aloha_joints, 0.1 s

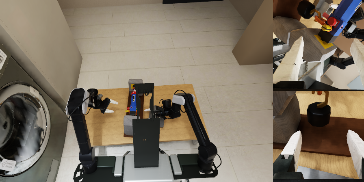R joints 23 135 -51 -61 59 -51, 312 -18 358, 0 98 -19, 100 1 2, 65. L joints 2 91 -51 11 -52 -33, 321 212 494, 18 -75 -64, 45 -51 73, 71. Camera -189 39 1439, 56 1 -83, -3 -100 -3
[0.043, 1.580, -0.884, 0.194, -0.916, -0.583, 0.71, 0.398, 2.352, -0.887, -1.061, 1.026, -0.894, 0.65]

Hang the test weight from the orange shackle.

[0.049, 1.578, -0.880, 0.179, -0.922, -0.586, 0.70, 0.395, 2.346, -0.883, -1.041, 1.023, -0.893, 0.66]
